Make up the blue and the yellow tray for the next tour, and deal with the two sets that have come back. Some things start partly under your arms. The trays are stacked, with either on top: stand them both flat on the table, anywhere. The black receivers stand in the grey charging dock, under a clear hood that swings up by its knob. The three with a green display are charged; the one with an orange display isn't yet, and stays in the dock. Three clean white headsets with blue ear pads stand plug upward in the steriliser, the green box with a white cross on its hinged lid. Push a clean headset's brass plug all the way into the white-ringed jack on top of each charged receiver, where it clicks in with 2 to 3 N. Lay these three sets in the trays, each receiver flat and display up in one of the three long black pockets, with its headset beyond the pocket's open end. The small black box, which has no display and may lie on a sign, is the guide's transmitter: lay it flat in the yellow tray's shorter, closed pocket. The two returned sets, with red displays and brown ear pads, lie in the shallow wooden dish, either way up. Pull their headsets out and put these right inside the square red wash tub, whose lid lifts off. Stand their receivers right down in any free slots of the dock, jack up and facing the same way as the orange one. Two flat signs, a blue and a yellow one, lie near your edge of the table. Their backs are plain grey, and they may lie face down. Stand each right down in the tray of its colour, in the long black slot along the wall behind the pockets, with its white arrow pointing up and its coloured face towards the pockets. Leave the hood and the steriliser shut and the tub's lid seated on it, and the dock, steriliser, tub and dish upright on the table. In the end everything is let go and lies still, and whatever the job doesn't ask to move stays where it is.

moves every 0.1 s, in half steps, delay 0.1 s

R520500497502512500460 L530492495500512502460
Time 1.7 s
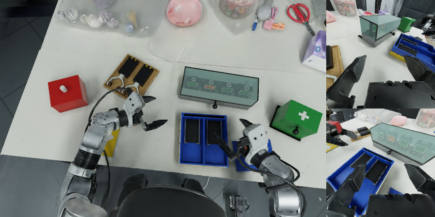C570 R550654286457544579589507545086e569639207 L502661305588532534540484410086e448644245

R541498493502524500460 L558484493502524502460
R552494494504528499460 L571482490503528504460
R560492494506532499479 L572488484501530508478
R563494492504534499491 L574490480502534512490
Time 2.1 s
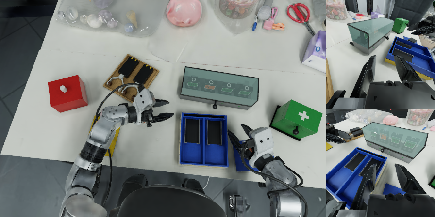C570 R557655285468543584594506533037e567640205 L512657304592531523529486405036e451643250

R553494491504528499500 L558494484502528512500
R557492491504532499500 L554500483505528515500
R567494489502538500500 L558500480506532521500
R579494487502544500500 L554498485511534529500
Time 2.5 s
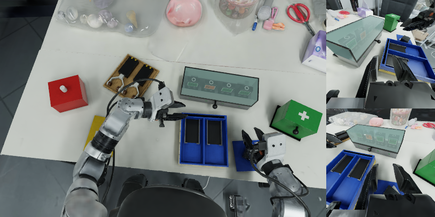C570 R567654284485541590599506513032e564641202 L523656301593537507512490401030e456640258

R581496485500544500500 L543506489512530535500
R580498483500544500500 L526512498512524539500
R580498483498544498500 L517512505514520538500
R553498489500530498500 L505510507510512527500
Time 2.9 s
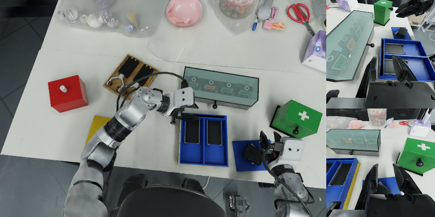C570 R580654282510541591599505487032e562643202 L530656299584554494494498400030e462634266

R547500490498528498500 L501506504506504513500
R545500489498526500500
R547500488498528500500 L501494506
R531502491498518500500 L501494504
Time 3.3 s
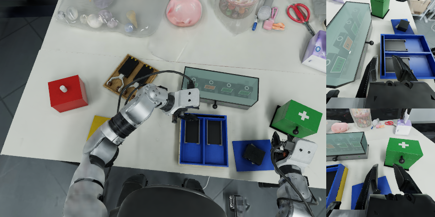C570 R589653281526541587595504469032e560644204 L531657299579561492491499400030e464632268

R525502494498514500500 L501494504
R525500494498514500500 L501494504
R525500494498514500500 L501494504
R519502495498512500500 L501494504
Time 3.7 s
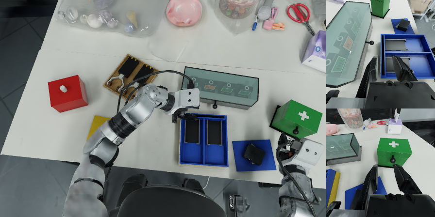C570 R593653280535542584592504460032e560645205 L531657299578562493491500400030e464631268

R517502495498512500500 L501496504
R517500495498510500500
R519500495498510500500
R515500495498508498500
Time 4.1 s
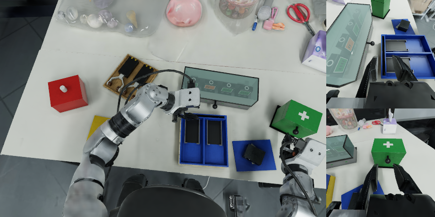C570 R596653279540543581589504454032e560645207 L531657299579562493491501400030e464631269

R510500498
hold
hold
hold
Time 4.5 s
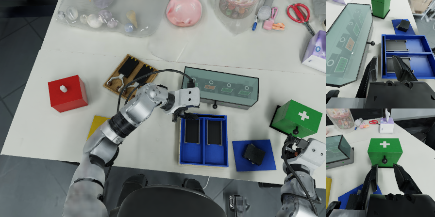C570 R598654279542543580587504452032e560645208 L531657300579561494491501400030e464631269

hold
R504506512502502500500 L504514499
R509512519 L506526499500502498500
R511516520502502500500 L506534497
R506512513 L500528498
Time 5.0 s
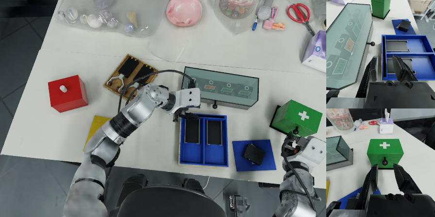C570 R599655281543542580587504451032e560646209 L532658300579561493491501400030e465632268

R506508511502502498500 L501524496
R504506512 L501524496
R506508513 L503526495
R506508513502502500500 L501526496500502500500
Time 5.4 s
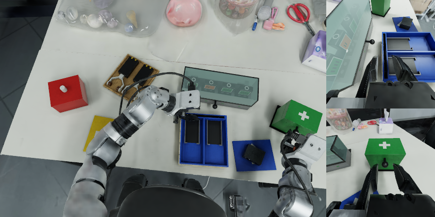C570 R600656283544542579586504450032e560646210 L532662300579560493490501400030e465633268

R506508513 L501524496
R504506513 L501524494
R503506508 L501518494
R501502504 L501514494
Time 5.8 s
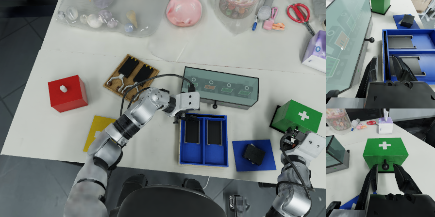C570 R601658285545541579586505449032e560646212 L532664300580560493490502401030e466633267

L499510494
L499508494
L499508494
L499508494
L499506496
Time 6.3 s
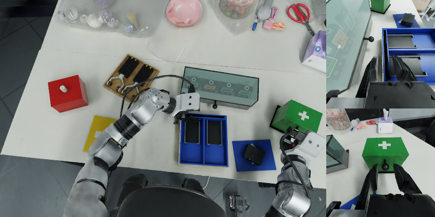C570 R601658285545541579586504449032e560646212 L532665300580560493490502401030e466634267

L500504498
hold
hold
hold
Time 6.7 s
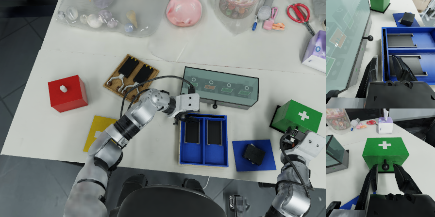C570 R601658285545541579586504449032e560646212 L532666300579560493489502401030e466634267

hold
R500498500502500498479 L502500498500500500476
R500498500502500498479 L500500498500500500476
R500500500500500500488 L500498500500500500488
R500502498500500500495 L500498500500500500493
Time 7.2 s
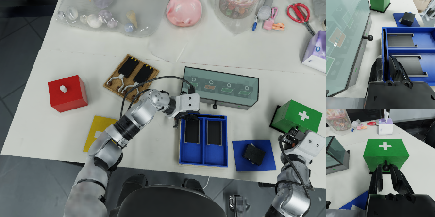C570 R601658285545540580586504449016e560646212 L532666300579560493490502401014e466634267

R500502498500500500495 L500498500500500500493
R500502498500500500495 L500498500500500500493
R502502498498502500505
hold
R503472504504500497500 L500486500
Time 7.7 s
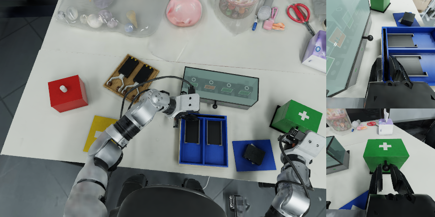C570 R601658285545540580586504449016e560646212 L532666300579560493490501401014e466634267

R505442507509500494500 L500472500
R505446507509500494500 L500472502
R511446516511500494500 L476466500504508501490
R516444526511500494500 L451458496504516501490
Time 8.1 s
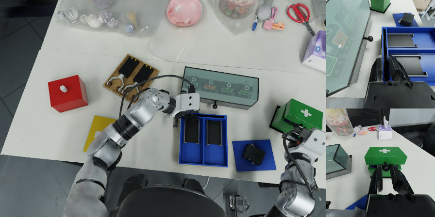C570 R602651286546536581586503449016e561646214 L531664299578562493490502401014e465633267

R516446526511500494500 L450458494504518501490
R519460529510500496500 L450470492500516498490
R522460537512500496500 L439482498498510498490
R525458541512500496500 L429488501497508496490
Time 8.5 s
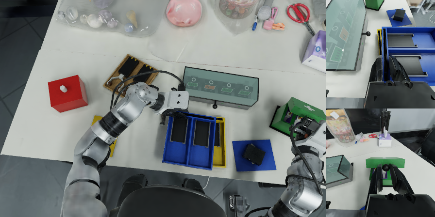C570 R604643291547530583586504449016e564644218 L521660299575565487481502402014e458631267

R527470544511502494500 L429490501497502494490
R530476548511502494500 L428492508499498492490
R530480550511500492500 L429494512499494494490
R530490550509500492500 L430500516501492492490
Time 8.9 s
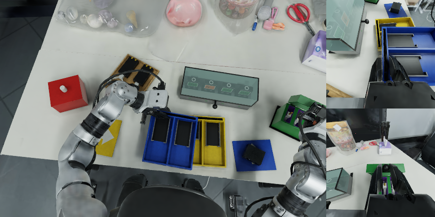C570 R609638299548522585586505449016e567641225 L507660299575564486481501402014e450630264

R530498550509500492500 L428506518501488492490
R530502548509502494500 L432508519501486492490
R522504533505500495500 L456502515501490494490
R511504516 L472510513501492494490e487492496
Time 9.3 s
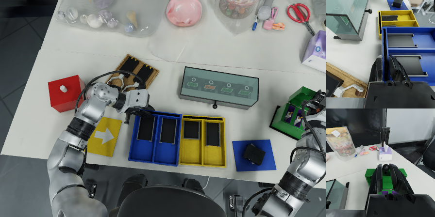C570 R614637308549516586586506450016e568639231 L496663301577563490486501401014e444630261

R505500505 L481520509501494494490e492494499
L483528505499494496490
L489520506
L493518505
